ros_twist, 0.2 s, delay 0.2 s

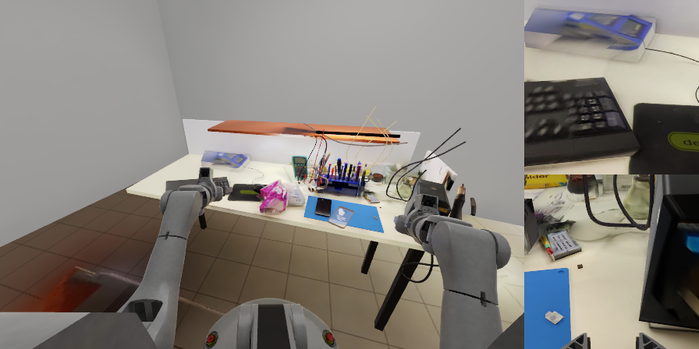R 309 -499 102, 75 -40 -53, -47 -88 0, 28. L 508 233 129, 89 2 -45, 1 -100 -1, 119. Base. Camera -243 26 587, 89 0 -46, -1 -100 -1

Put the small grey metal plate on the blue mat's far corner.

right_twist: {linear: {x: 0.000, y: 0.000, z: 0.000}, angular: {x: 0.00, y: 0.00, z: 0.00}}
right_gripper: {position: 0.028}
left_twist: {linear: {x: 0.000, y: 0.000, z: 0.000}, angular: {x: 0.00, y: 0.00, z: 0.00}}
left_gripper: {position: 0.119}
cmd_vel: {linear: {x: 0.045, y: 0.025}, angular: {z: 0.06}}
